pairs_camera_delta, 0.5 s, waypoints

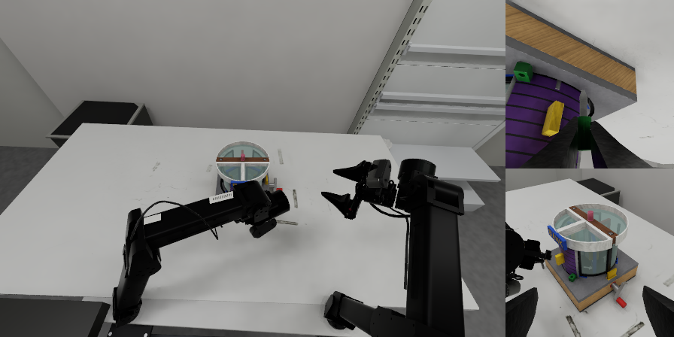R 214 39 557, -77 -18 61, 57 -62 54, 87. L -43 122 683, -25 7 96, -84 48 -26, 11. Camera 739, 3 -64 -77

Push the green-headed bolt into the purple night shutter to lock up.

R: position x=+0 y=+0 z=+0 grip=+1 | L: position x=+44 y=-37 z=+9 rotation rx=+3.8 ry=+1.0 rz=+14.0 grip=-11
